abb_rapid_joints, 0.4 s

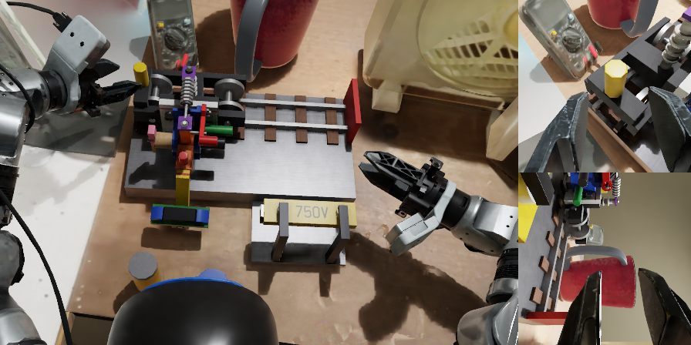R joints -41 -75 25 49 -48 -86 -37, 311 -214 142, 55 83 -1, 1 0 100, 25. L joints -83 49 -35 37 -36 45 -52, 450 114 135, 57 -65 -50, -75 -66 0, 40. Camera -3 -2 716, 46 -10 -88, -5 -99 9
T_ROB_R: MoveAbsJ [-41.1,-74.9,24.8,48.9,-47.9,-86.1,-37.2], vmax, fine, tool0;
T_ROB_R: g_MoveTo 25.4;
T_ROB_L: MoveAbsJ [-82.8,48.8,-34.7,37.1,-36.4,45.2,-52.0], vmax, fine, tool0;
T_ROB_L: g_MoveTo 40.2;

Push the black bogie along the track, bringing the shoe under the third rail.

T_ROB_R: g_MoveTo 26.4;
T_ROB_L: MoveAbsJ [-82.8,48.1,-34.9,37.6,-36.4,44.7,-51.5], vmax, fine, tool0;
T_ROB_L: g_MoveTo 41.6;
